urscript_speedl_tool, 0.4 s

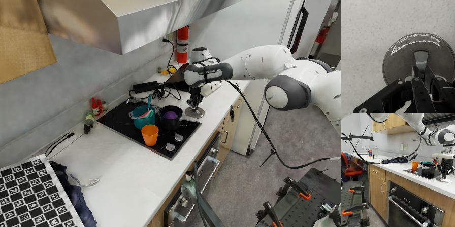R 140 695 949, 2 100 0, -67 1 -74, 12. Camera 722, 0 61 80, 100 -1 0

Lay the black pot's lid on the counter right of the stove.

speedl(in_tool([-0.004, -0.051, -0.009, -0.01, -0.01, 0.26]), a=5)
rq_move(255)
